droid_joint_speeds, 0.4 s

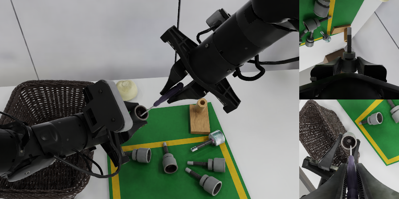R joints 22 92 -79 25 56 53, 347 -92 250, 27 50 -82, -58 -59 -56, 10. L joints -33 108 -55 38 -32 8, 381 -35 164, 52 -76 -40, 82 32 47, 30. Camera 5 -9 583, 70 -10 -71, -14 -99 0

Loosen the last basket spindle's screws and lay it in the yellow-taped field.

[0.03, 0.00, 0.00, -0.05, -0.02, 0.59, 1.00, 0.00, 0.00, 0.00, 0.00, 0.00, 0.00, 1.00]
